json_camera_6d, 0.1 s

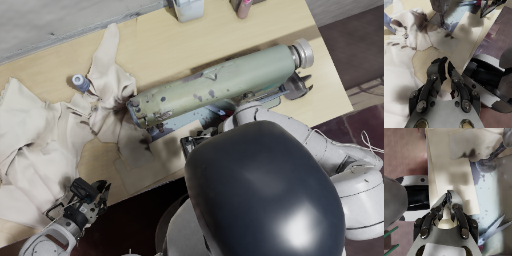R -2 69 1131, -67 34 66, -29 -94 19, 0. L -244 166 1065, 47 -61 64, 83 55 -9, 0. Camera 1173, 0 -17 -99
{"right": {"position": [-0.002, 0.069, 1.131], "rotation": [-0.688, 0.062, -0.723, -0.287, -0.938, 0.192], "gripper": 0.000}, "left": {"position": [-0.244, 0.166, 1.065], "rotation": [0.300, -0.572, -0.763, 0.829, 0.552, -0.089], "gripper": 0.000}}

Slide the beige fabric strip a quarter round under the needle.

{"right": {"position": [-0.009, 0.071, 1.133], "rotation": [-0.679, 0.067, -0.731, -0.293, -0.938, 0.187], "gripper": 0.000}, "left": {"position": [-0.242, 0.166, 1.066], "rotation": [0.299, -0.570, -0.765, 0.829, 0.553, -0.088], "gripper": 0.000}}
